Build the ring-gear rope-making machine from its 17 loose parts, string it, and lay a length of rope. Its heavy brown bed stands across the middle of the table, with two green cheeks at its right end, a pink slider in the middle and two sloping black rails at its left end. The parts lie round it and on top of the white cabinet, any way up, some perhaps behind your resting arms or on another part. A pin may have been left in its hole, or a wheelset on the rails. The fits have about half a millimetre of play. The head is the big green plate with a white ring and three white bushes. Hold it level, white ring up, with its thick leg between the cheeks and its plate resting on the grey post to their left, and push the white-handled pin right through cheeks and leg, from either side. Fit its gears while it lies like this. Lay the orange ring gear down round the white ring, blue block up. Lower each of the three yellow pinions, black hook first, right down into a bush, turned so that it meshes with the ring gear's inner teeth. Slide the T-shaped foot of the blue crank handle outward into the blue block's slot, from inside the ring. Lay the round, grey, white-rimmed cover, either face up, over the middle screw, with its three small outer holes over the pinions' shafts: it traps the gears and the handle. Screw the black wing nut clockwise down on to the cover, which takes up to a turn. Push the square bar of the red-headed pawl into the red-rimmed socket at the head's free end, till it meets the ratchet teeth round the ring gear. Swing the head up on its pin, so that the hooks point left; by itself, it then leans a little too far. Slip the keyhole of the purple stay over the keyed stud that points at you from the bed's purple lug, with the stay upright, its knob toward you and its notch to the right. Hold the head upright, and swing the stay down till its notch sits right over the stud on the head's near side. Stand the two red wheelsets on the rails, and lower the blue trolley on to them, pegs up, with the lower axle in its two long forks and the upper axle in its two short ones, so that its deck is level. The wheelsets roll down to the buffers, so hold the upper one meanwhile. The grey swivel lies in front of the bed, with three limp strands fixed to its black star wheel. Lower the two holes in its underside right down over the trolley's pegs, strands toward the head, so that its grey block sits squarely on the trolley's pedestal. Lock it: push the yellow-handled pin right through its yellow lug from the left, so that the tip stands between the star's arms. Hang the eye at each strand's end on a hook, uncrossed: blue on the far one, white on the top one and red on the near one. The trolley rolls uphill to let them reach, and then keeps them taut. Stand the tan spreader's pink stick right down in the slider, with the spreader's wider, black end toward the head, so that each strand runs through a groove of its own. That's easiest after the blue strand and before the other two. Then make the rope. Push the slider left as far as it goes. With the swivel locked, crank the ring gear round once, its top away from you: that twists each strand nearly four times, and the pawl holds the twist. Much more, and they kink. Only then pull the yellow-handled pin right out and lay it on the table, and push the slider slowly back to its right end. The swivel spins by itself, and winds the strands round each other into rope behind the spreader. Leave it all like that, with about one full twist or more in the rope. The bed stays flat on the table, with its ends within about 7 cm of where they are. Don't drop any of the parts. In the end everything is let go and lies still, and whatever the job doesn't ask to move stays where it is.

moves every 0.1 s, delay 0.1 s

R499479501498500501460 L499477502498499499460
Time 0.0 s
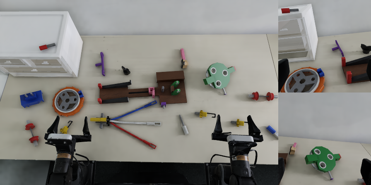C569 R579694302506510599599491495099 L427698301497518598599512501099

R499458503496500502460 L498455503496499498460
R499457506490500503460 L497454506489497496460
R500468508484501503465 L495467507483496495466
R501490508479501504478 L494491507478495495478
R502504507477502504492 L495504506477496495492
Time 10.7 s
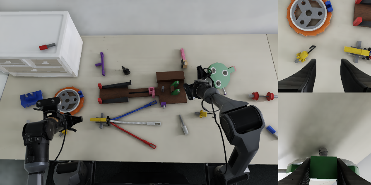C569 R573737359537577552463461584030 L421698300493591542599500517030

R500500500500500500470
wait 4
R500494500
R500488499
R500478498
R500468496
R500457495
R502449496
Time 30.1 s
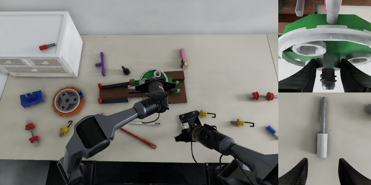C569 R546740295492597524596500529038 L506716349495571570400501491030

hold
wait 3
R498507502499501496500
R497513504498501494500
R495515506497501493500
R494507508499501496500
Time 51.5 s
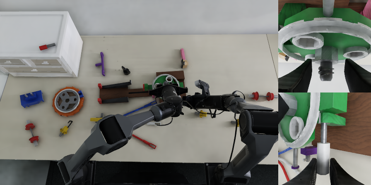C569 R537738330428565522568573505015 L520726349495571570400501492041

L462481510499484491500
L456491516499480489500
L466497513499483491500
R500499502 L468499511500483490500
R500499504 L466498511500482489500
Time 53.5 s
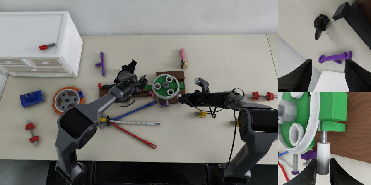C569 R537737333428565522568573505015 L467722361473576559449540424041

L458499497504477487500
L459500495505477487500
L459500494505477487500
L460500492505477487500
L461500491505477487500
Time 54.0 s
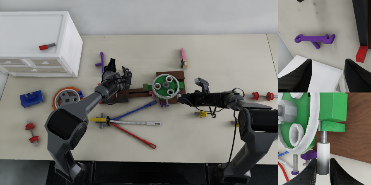C569 R537738333428565522568573505015 L449724359467578553481550415041

L463501490506477487500
L464501489506477487500
L465502488506477487500
L466501487506477488500
L467502486507477488500
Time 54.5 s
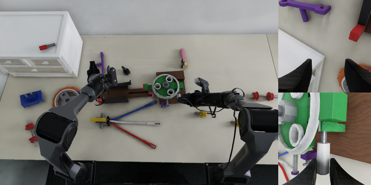C569 R537737333427565522568573505015 L433725355463580547515555418041

L469502485507477488500
L470502484507476488500
L471502484507477488500
L472502484508477488500
L474503483508477488500
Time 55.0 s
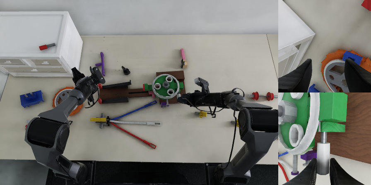C569 R537737333427565522568573505015 L420727348460582542547557432041

L476503483508476489500
L477503483508477489500
L478503483509477489500
L479503484509477489500
L481503484509477489500
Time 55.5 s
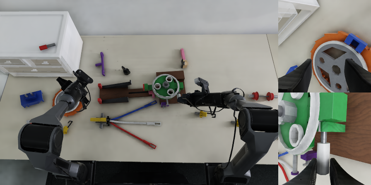C569 R537737333427565522568573505015 L409729341459583537572554456041

L483503486509478489500
L489502490507484492500
L492501492507485493500
L493501492507486493500
L493501492506487493500
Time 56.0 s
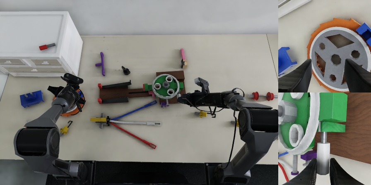C569 R537737333427565522568573505015 L403731336459585534585549480041

L494500494505489494500
L495500495505490494500
L496501495506489494500
L495502495507487494500
L495501495506488494500
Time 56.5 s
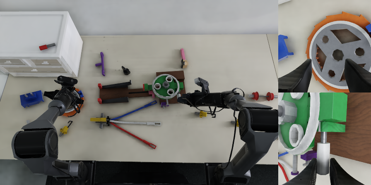C569 R537738333427565522568573505015 L401732333460586533590544495041

L497499497505492496500
L499498499503496498500
L500498500502497498500
L500498500
L500498500
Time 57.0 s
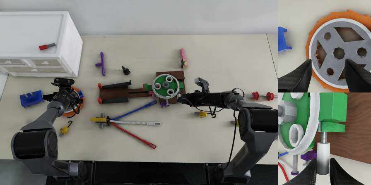C569 R537738333427565522568573505015 L400732332460586533591541504041

L501498501
L501498501
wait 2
L497501499504493497500
L495504497507487493500
L495506498509482490500
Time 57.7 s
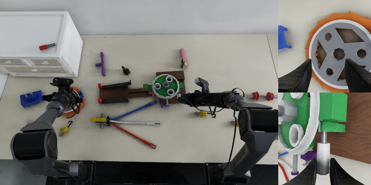C569 R537738333427565522568573505015 L399732332461586533592538510041

L496507500510482489500
L499507503510482489500
L500508505510482488500
L500508503506488492500
L500509503505488492500
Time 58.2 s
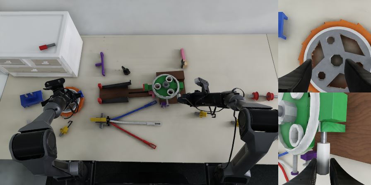C569 R537738333427565522568573505015 L398733333465586537590520538041

L501509503506487490500
L501510504508484488500
L501510505509483487500
L501509502505488491500
L501507500501494495500
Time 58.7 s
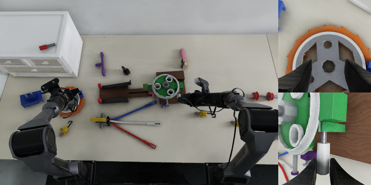C569 R537738333427565522568573505015 L399735336469586541581502558041

L500506498
L500506498
L500505499
L500504499
L500503500
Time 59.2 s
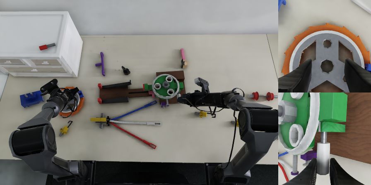C569 R537738333427565522568573505015 L399736335470587540579499561041

hold
hold
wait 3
R500500503501500501490
R499500506
R499499508
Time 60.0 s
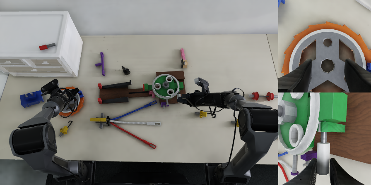C569 R537738333428565522568573506015 L399737335470587539580500561041

R499499509
R499499510
R499499508
R499499505
R500499502
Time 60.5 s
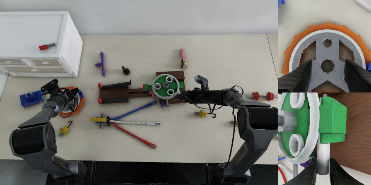C569 R537738336428565523568573506015 L399737335470587539580500561041

R500499502
hold
hold
hold
hold
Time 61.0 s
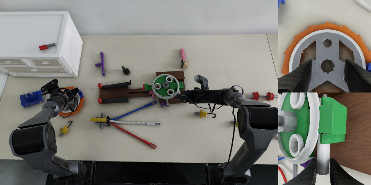C569 R537738336427565522568573506015 L399737335470587539579500561041

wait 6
R499499501500499501514
R499499501500499501512
R499499501500500501509
R499499497
R499498497
R499499497
R499499497
R499499497
R499499497
R499499498
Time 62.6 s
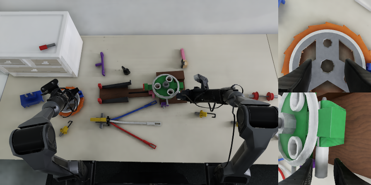C569 R537738337427565522567574506026 L399737335470587539579500561041

hold
hold
hold
L500500500500500500510
L500501499500500500510
L500501499500500500505
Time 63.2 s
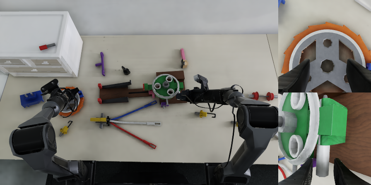C569 R536738337427564522567574506026 L399737335470587539579500561048

hold
hold
hold
L498508503
L495514506500500501500
L494516508
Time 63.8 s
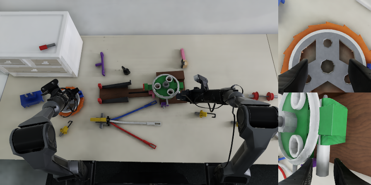C569 R536738337427564522567574506026 L398738336470587539579500561051

L495509507
L496506507
L496505507
L496506507
L496506507
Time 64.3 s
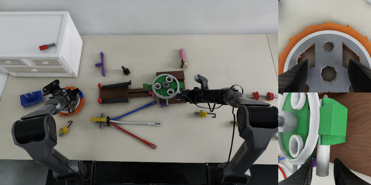C569 R536738337427564522567574506026 L397743337470587539579501561051

L496504506
L496504505
L496505505
L497504505
L497501504
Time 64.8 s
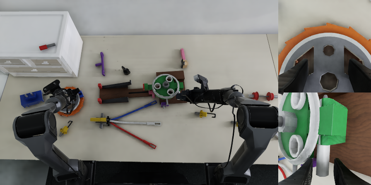C569 R536738337427564522567574506026 L396746339470587539580500561051

L498499503
L498498503
L498498502
L498498502
L499499501
hold
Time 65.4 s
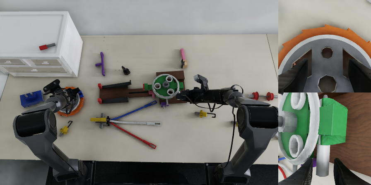C569 R536738337427564522567574506026 L396747340470587540580500560051

hold
hold
L500500500500500500460
L499500500500500500460
L499499500500500500463
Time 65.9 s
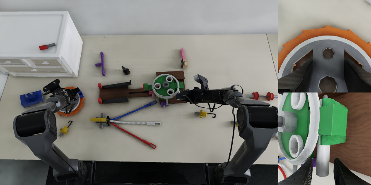C569 R536738337427564522567574506026 L396746340470587540580500561038

L500499500501500500463
L500500500501500500463
hold
hold
hold
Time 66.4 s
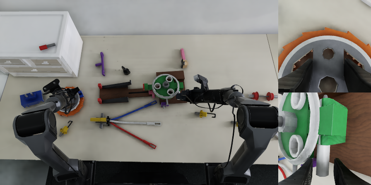C569 R536738337427564522567574506026 L396746340470586541580499561038

hold
hold
hold
hold
R509492497 L499488499500500501490
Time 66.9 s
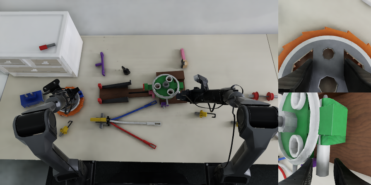C569 R536738337427564522567574506026 L396746340470586541580499560038

R519485494500500499500 L498475499501500502490
R520473496505496499500 L507460500504498501490
R516467497509493499500 L516452501506494499490
R506468500512491499500 L529459500505493495490
R500470505513491500500 L538468500504494491490
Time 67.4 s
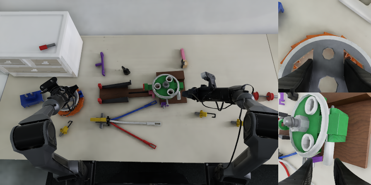C569 R542728337427563526567573513026 L398735339469585543578497563038

R496474507513491500500 L542475499503495489490
R497484505509493499500 L530482500503497492490
R497484504509493499500 L531482502502500493490
R497481504510492499500 L535481505502503493490
R495477505512491499500 L542479506502504492490
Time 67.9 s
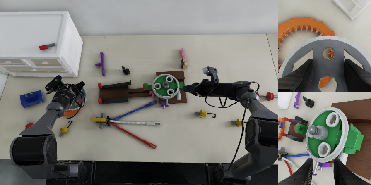C569 R542718340424559529565570530026 L411728338476587543573487567038

R496483503509493499500 L532482506502503493490
R498492501505495499500 L532482508501506495490
R499499499502497499500 L535480510501509496490
L542477512501512496490
R499502499 L533481510501509497490
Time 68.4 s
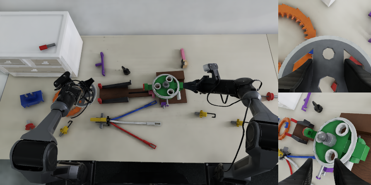C569 R541712341423556530563567539026 L425722340486588544576481562038

R499502499 L533481510501510498490
L535479511502512499490
L541476513502515499490
L532482510501512499490
L533483509501513500490
